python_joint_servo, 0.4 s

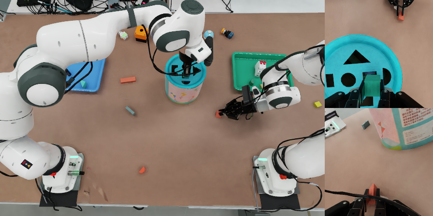R joints 20 15 -10 -161 95 120 -150, 262 -294 23, -5 84 -54, 92 -17 -35, 17. L joints -33 38 -36 -76 19 109 26, 384 -88 240, -4 -4 -100, -100 8 3, 29. Camera -98 3 1024, 36 2 -93, 1 -100 -2
right.servo_j([0.355, 0.270, -0.177, -2.806, 1.656, 2.087, -2.625])
right.gripper.move(0.017)
left.servo_j([-0.572, 0.661, -0.625, -1.328, 0.340, 1.902, 0.462])
left.gripper.move(0.029)

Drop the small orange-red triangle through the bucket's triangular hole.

right.servo_j([0.352, 0.247, -0.179, -2.819, 1.659, 2.091, -2.624])
right.gripper.move(0.000)
left.servo_j([-0.607, 0.682, -0.596, -1.307, 0.384, 1.897, 0.423])
left.gripper.move(0.000)
